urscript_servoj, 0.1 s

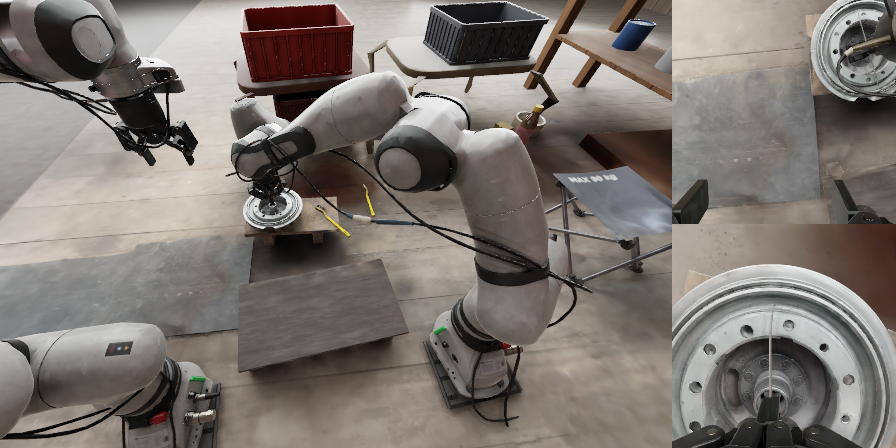R joints 40 38 6 -84 -4 121 36, 513 108 153, 0 -1 -100, 17 -99 1, 3. L joints -2 -26 -9 -125 -4 100 0, 407 293 425, 1 0 -100, -18 -98 0, 89. Camera -159 3 821, 62 -11 -78, -18 -98 0
servoj([0.6946, 0.6576, 0.1009, -1.4676, -0.0747, 2.1178, 0.6296]) # right
rq_move(248) # right
servoj([-0.0370, -0.4567, -0.1527, -2.1878, -0.0699, 1.7403, -0.0005]) # left
rq_move(0) # left

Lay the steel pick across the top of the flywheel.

servoj([0.6955, 0.6648, 0.1003, -1.4705, -0.0764, 2.1310, 0.6315]) # right
rq_move(255) # right
